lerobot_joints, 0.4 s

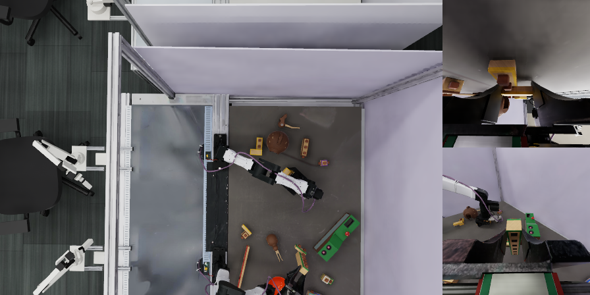R joints -15 92 43 75 -65 25, 398 -245 259, 60 78 17, 80 -60 -3, 31. L joints -23 136 111 -78 -5 18, 353 188 15, -19 17 -97, -66 -76 0, 63. Camera 56 289 2009, -3 2 -100, 100 1 -3
{"right_j1.pos": -14.7, "right_j2.pos": 92.1, "right_j3.pos": 43.0, "right_j4.pos": 75.5, "right_j5.pos": -65.3, "right_j6.pos": 25.3, "right_grip.pos": 35, "left_j1.pos": -23.0, "left_j2.pos": 136.2, "left_j3.pos": 110.7, "left_j4.pos": -78.1, "left_j5.pos": -4.9, "left_j6.pos": 18.1, "left_grip.pos": 70}

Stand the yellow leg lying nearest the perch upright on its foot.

{"right_j1.pos": -14.7, "right_j2.pos": 92.1, "right_j3.pos": 43.0, "right_j4.pos": 75.5, "right_j5.pos": -65.3, "right_j6.pos": 25.3, "right_grip.pos": 0, "left_j1.pos": -24.2, "left_j2.pos": 134.6, "left_j3.pos": 114.7, "left_j4.pos": -81.6, "left_j5.pos": -7.0, "left_j6.pos": 16.3, "left_grip.pos": 25}
